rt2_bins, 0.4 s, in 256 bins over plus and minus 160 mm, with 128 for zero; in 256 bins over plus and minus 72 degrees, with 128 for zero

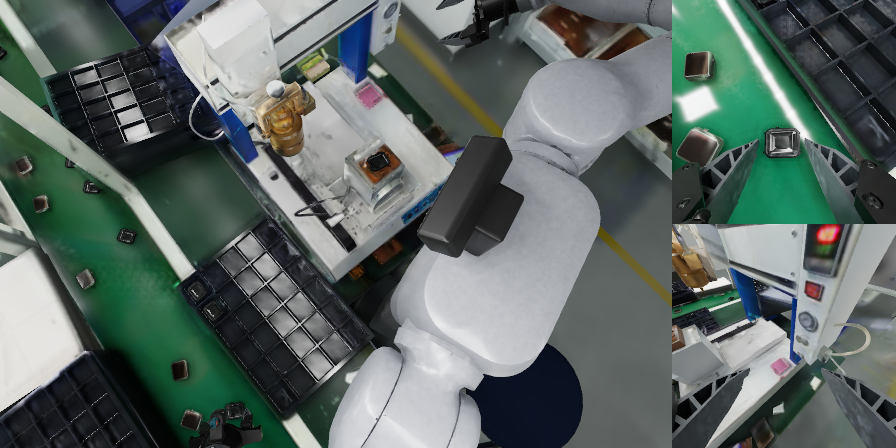R 248 -506 233, 71 38 -59, 47 -88 0, 82. L 209 409 -24, 26 -31 -91, -76 -65 0, 53. Camera 97 167 1010, 14 -23 -96, -85 -52 0

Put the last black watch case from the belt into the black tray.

0 128 128 128 128 128 128 1 128 128 127 128 128 128 159
